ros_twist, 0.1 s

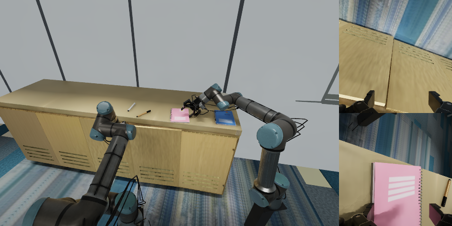R 508 30 39, 12 70 -70, 12 69 71, 88. L 372 531 31, 51 -2 -86, -1 100 -2, 88. Camera -566 325 719, 84 -13 -52, -15 -99 1

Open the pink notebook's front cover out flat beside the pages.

right_twist: {linear: {x: 0.002, y: 0.012, z: 0.025}, angular: {x: 0.00, y: 0.00, z: 0.00}}
right_gripper: {position: 0.088}
left_twist: {linear: {x: 0.000, y: 0.000, z: 0.000}, angular: {x: 0.00, y: 0.00, z: 0.00}}
left_gripper: {position: 0.088}
